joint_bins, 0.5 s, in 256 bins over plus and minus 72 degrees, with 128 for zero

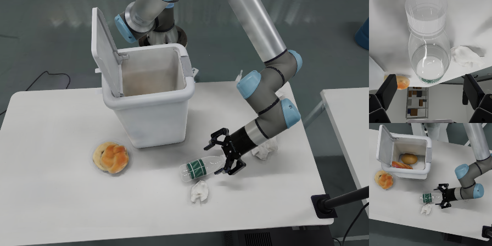R joints 159 -129 -86 -78 47 -57, 506 448 67, 53 -52 -67, 70 71 0, 87. Camera 797 476 864, -43 -19 -88, -42 91 1

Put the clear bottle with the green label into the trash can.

128 124 127 133 128 129 254
